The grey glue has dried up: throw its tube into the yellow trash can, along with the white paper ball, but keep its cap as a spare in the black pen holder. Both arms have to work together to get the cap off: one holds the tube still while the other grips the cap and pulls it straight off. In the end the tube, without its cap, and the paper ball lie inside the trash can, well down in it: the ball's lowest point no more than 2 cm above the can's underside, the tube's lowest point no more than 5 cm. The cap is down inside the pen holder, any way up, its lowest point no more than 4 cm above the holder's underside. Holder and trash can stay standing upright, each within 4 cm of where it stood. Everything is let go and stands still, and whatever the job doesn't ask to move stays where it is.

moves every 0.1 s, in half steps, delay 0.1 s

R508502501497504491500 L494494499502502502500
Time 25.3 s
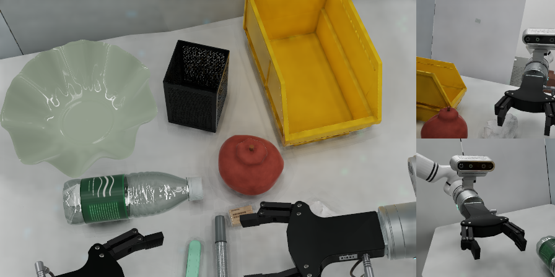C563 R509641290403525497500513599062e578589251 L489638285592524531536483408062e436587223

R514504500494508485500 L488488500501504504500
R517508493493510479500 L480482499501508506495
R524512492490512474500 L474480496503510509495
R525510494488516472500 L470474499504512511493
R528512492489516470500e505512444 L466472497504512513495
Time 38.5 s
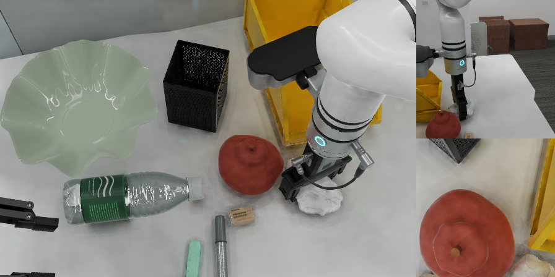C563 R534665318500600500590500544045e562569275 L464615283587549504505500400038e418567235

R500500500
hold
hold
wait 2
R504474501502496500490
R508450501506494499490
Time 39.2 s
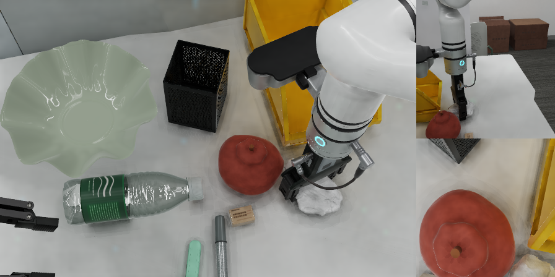C563 R532662317499600501589500546045e564569275 L464615283587549504505500400038e418567235

R519434505508494499490
R525426506508492499490
R525424518512486500490
R522426526514480500490
R519444535516474501490
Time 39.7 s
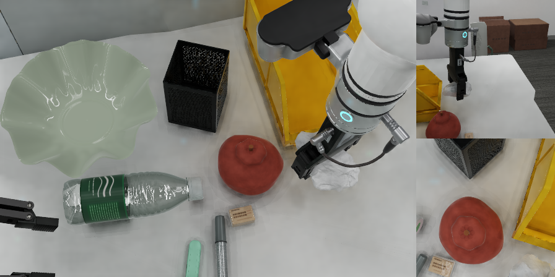C563 R535644321498599511583496556045e574570275 L464615283587549504505500400038e418567235

R515460545518470501490
R513476549518470501490
R510486550518470503490
R508492552518468503490
R510496552518470501490
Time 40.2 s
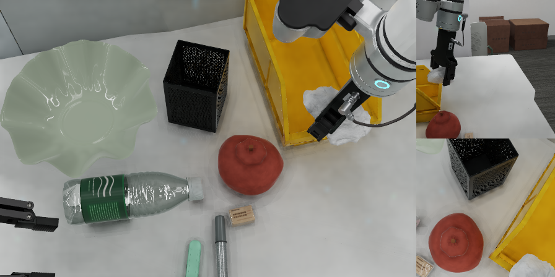C563 R537637333490596525562486577045e581568275 L464615283587549504505500400038e418567235

R508500554518470501490
R507504556518470503490
R504514561519474505490
R503524567521478505490
R501520543514486504490
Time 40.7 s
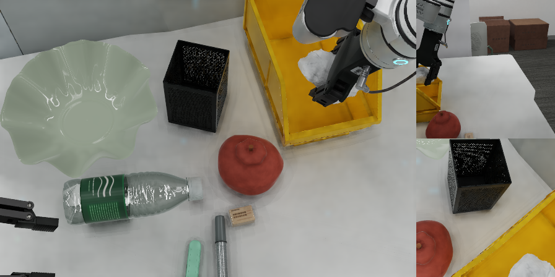C563 R538639349479590538540472587045e585568274 L464615283587549504505500400038e418567235

R497530534511496506490
R491544543513498508490
R494546538511498506490
R489538533511500508490
R483532532511500508490
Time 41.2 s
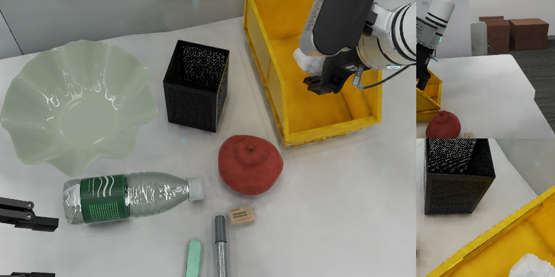C563 R537649358474584547538465585045e582570273 L464615283587549504505500400038e418567235

R490532527507502505490
R488524522507502505490
R489514517505502505490
R490514511503502505490
R492510513
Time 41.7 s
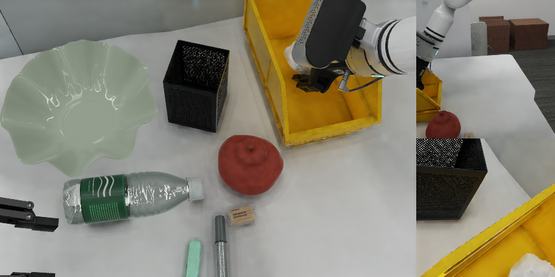C563 R536655363472581552541461583045e576571273 L464615283587549504505500400038e418567235

R493510509504500503490
R492506511
R494510509502500502490
R494508509503502505490
R493504509
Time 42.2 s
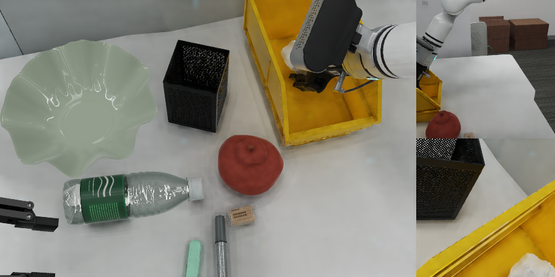C563 R535658366470579554542460582045e572570275 L464615283587549504505500400038e418567235

R495504503500500502518
R493498503500500500518
R496496501502500500514
hold
R507506497
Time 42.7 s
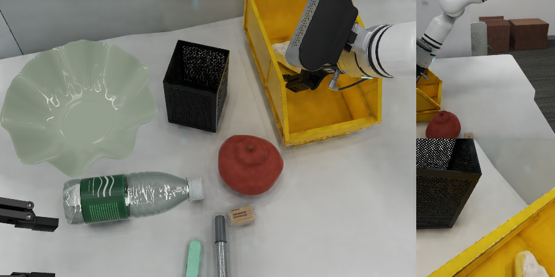C563 R534658367469578555542460581061e570569275 L464615283587549504505500400038e418567235

R502504498
R496498501
R498498502
hold
hold
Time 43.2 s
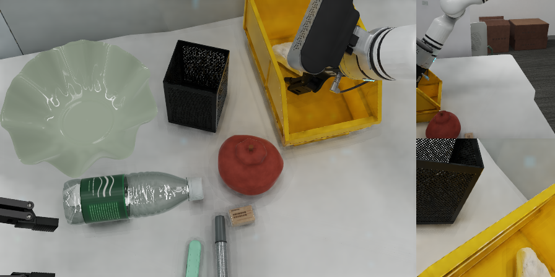C563 R534658366470578554542460581061e571570275 L464615283587549504505500400038e418567235

hold
R505480483492500497500
R508458465485498492500
R529438448481494481500
R539428435475494478500
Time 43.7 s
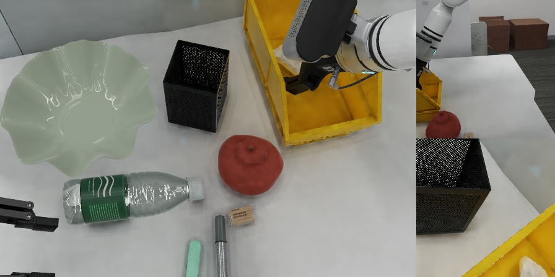C563 R533650359472585546540467586061e577569275 L464615283587549504505500400038e418567235

R524428425475502482500
R513438417474514484500
R490464423479520491493
R480484436485526494493
R483498455488518496500
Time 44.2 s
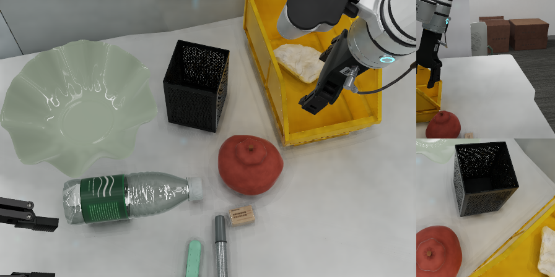C563 R534638340486595529550481584055e581565277 L464615283587549504505500400038e418567235

R472502457490518498494
R468508448490530498495
R470506461494518499500e469518491
R472508459494518499494
R470510449490530500494
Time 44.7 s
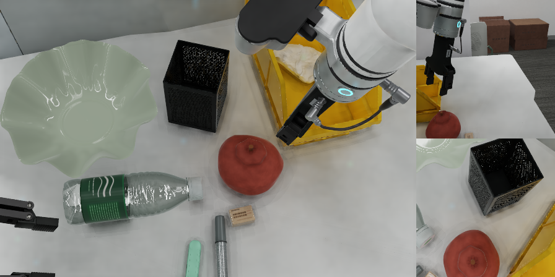C563 R528639329492596525567487573049e574568276 L464615283587549504505500400038e418567235

R472506459492516501500
R474504461494518499494
R470506449492532499495
R470506457492518501500
R472506461492518501494
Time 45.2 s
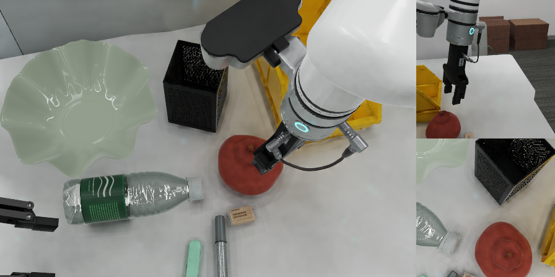C563 R520641317496598518581493558041e566571274 L464615283587549504505500400038e418567235

R469508451490530500494
R472506459494516499500
R474508459494518499500e482494501
R470510449490532500500e476492500
R475506464492518501500
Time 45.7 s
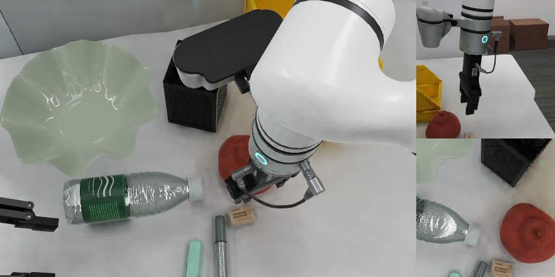C563 R513643306499599512593497536036e559572272 L464615283587549504505500400038e418567235

R477516466494516499494
R473530455492528501494
R474524459492520501500
R480530471494514499495e489494502
R483538477496516499500e493492505
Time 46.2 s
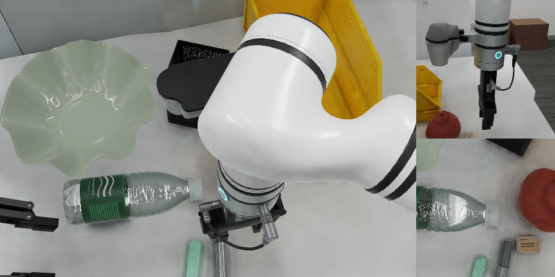C563 R507649297501600505598498519029e554573269 L464615283587549504505500400038e418567235

R487534480494514501500
R490528484496512501500
R488522484498508500500
R494520489498506500500e497492506
R497516493e500488510
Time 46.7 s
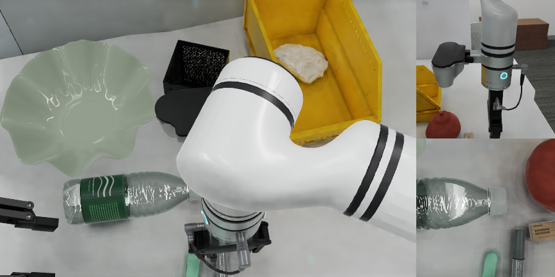C563 R504656292501600502600499509027e552573269 L464615283587549504505500400038e418567235

R498510500500504500500
R498512502500506500500
R497514495
R497512495498504500500e496488510
R499512496e498486512
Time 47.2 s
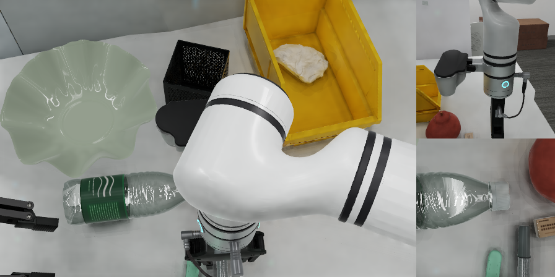C563 R503660290500600500600500505027e552572269 L464615283587549504505500400038e418567235

R499502504
R501500504
hold
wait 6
R501504504
R501508506
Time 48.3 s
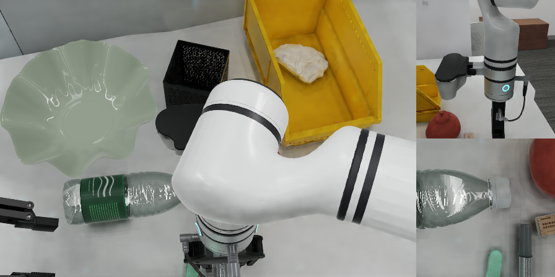C563 R503661291500600500600500505027e551570271 L464615283587549504505500400038e418567235

R501510506
R497510504
R498512502e495488507
R498512502e496486510
R499510506500502500500
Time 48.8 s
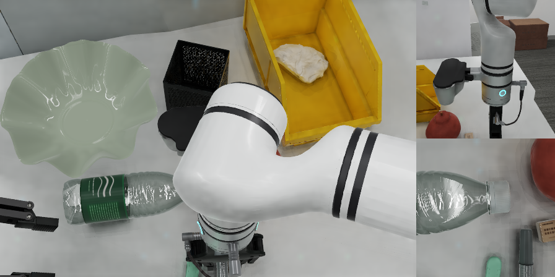C563 R504664292500600500600500505027e550569271 L464615283587549504505500400038e418567235

R499510506
R498512500
R496510497
R497508495
R497506495
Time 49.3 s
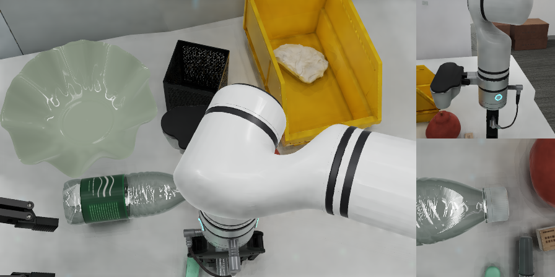C563 R504666294501600501600499504027e549568271 L464615283587549504505500400038e418567235

R498508498e501490508
R498508498e499488508
R500500500
hold
hold
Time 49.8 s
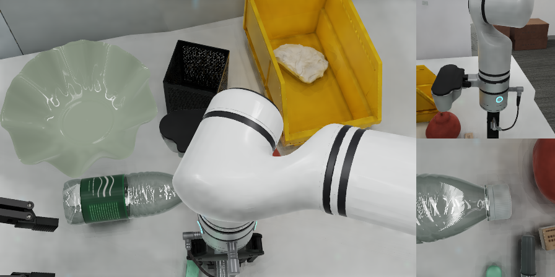C563 R504667293501600500600499504026e549567272 L464615283587549504505500400038e418567235

hold
R500502500500500498474
R500500500500500498474
R496498497500498500486
R498500498500500500488
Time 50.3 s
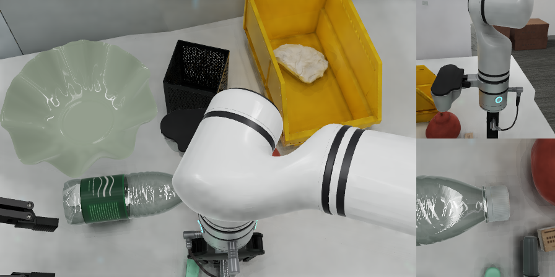C563 R504667293501600501600499505013e549567272 L464615283587549504505500400038e418567235

R502502500500500500488
R502500500500500500488
R502478500
R502456502
R503450505
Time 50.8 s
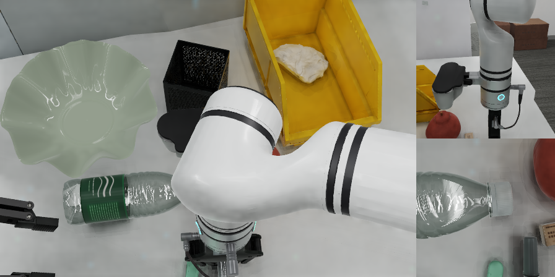C563 R504663293501600500600499505013e550566273 L464615283587549504505500400038e418567235

R501454504
R499474504
R499490504
hold
hold
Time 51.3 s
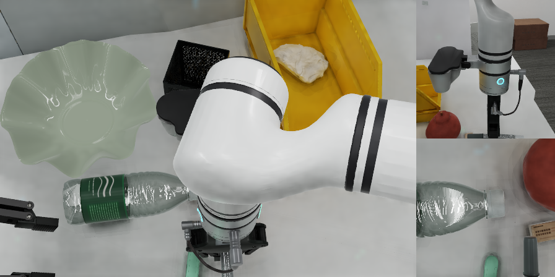C563 R504657293501600501600499505013e553563276 L464615283587549504505500400038e418567235

hold
R498482500500492500490
R498466500498482502490
R498456502501472504490
R500454502503468505490
R500460500505464507490
R502466502507466507490
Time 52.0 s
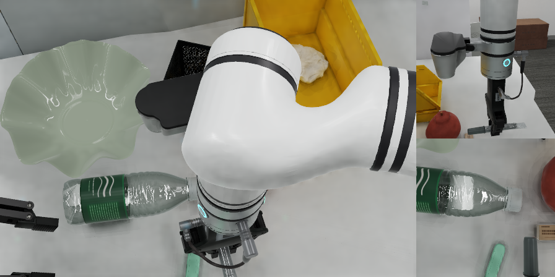C563 R502647293497600502595502530013e557560279 L464615283587549504505500400038e418567235

R504474503507466507490
R504478503507466509490
R502484502508468511490
R502488502508468511490
R502488502510466514490
